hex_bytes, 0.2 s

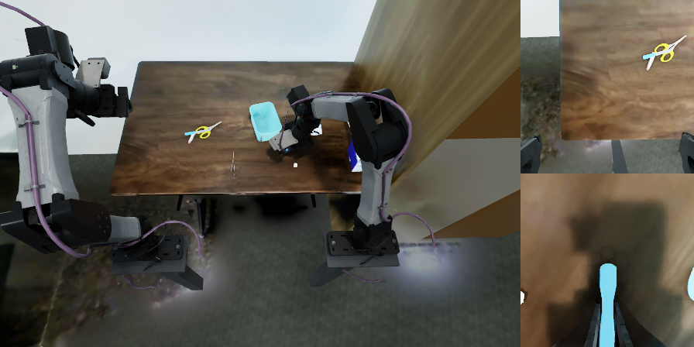R 110 842 541, -25 97 3, -51 -16 85, 9. L -362 546 463, 1 88 48, 100 -2 2, 90. Camera 867, 1 89 46, 100 -1 0

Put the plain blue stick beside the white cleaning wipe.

8037EF80D800800800F13800800800800800800000
